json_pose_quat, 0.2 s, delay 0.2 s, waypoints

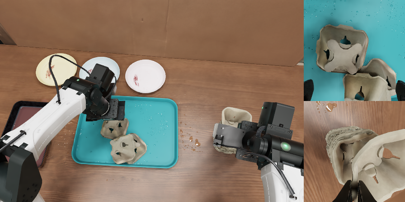R 284 -303 221, 44 -4 -90, 89 -13 44, 8. L 365 112 126, 14 -18 -97, 2 -98 19, 86. Camera 51 -42 847, 47 2 -88, 7 -100 2
{"right": {"position": [0.284, -0.303, 0.221], "rotation": [0.164, 0.735, 0.640, 0.153], "gripper": 0.008}, "left": {"position": [0.365, 0.112, 0.126], "rotation": [0.093, 0.993, 0.019, 0.068], "gripper": 0.086}}

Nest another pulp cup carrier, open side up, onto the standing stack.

{"right": {"position": [0.289, -0.324, 0.205], "rotation": [0.193, 0.712, 0.668, 0.094], "gripper": 0.000}, "left": {"position": [0.370, 0.119, 0.106], "rotation": [0.020, 0.998, -0.046, 0.027], "gripper": 0.087}}
